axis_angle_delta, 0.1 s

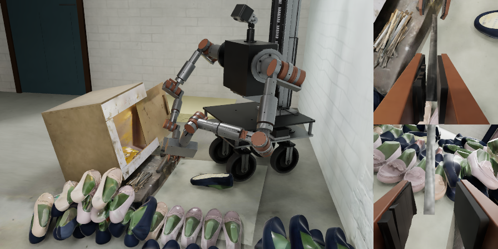R 459 112 209, 39 88 -26, 89 -30 33, 30. L 474 227 274, 4 -61 -79, -95 22 -22, 8. Camera 945 1679 1012, -32 -88 -34, -94 34 0

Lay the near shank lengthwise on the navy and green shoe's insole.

right position: -0.4 -0.4 0.7; rotation: -0.21 -0.90 0.39 4.3; gripper: 3.0
left position: -0.1 0.5 0.3; rotation: 0.28 0.87 -0.40 0.4; gripper: 0.1
